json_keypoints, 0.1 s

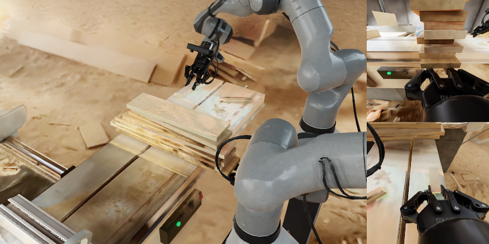R 608 -373 18, 4 72 -69, 100 -6 0, 34. L 209 1 -14, 97 1 -25, 1 -100 0, 39. Camera -166 848 866, 45 -67 -59, -83 -56 0
{"right": {"points": [603.1, -459.2, 101.0, 580.7, -371.3, 17.9, 635.0, -374.5, 17.7]}, "left": {"points": [92.5, 0.1, 16.8, 208.9, -28.4, -13.6, 208.3, 30.9, -13.6]}}

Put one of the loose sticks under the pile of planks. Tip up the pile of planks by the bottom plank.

{"right": {"points": [598.7, -455.6, 112.4, 593.5, -368.7, 29.2, 613.5, -369.8, 29.2]}, "left": {"points": [95.0, 0.4, 44.4, 211.9, -27.7, 15.8, 211.3, 31.2, 16.0]}}
